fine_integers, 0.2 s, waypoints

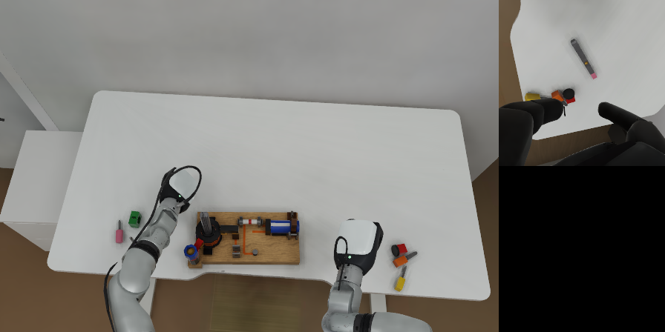R 311 -292 171, 31 -40 -87, 95 8 30, 36, tips -10 86 193, -12 138 196, -17 98 120, -37 101 116, -58 103 121. L 478 184 50, 30 39 -87, 80 -60 1, 47, tips -6 72 201, -4 134 206, 5 92 124, 26 97 121, 46 101 126. Camera -3 -30 1193, 45 0 -89, 0 -100 0
31076,-29153,17106,18353,18700,-983,3567,-1047,8556,19284,-1220,13846,19627,-1686,9787,12016,-3749,10092,11624,-5790,10279,12055,47762,18402,5032,-25399,-12783,-6767,4743,-587,7179,20130,-434,13442,20576,520,9190,12445,2552,9735,12126,4555,10058,12587

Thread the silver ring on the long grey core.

31132,-29121,17055,18307,18675,-972,4032,-1051,8610,19264,-1198,13712,19576,-1686,9788,12015,-3748,10092,11623,-5790,10279,12055,45714,16508,11986,-26737,-14248,-4066,0,-587,7176,20131,-435,13415,20568,519,9191,12443,2552,9736,12125,4555,10059,12586
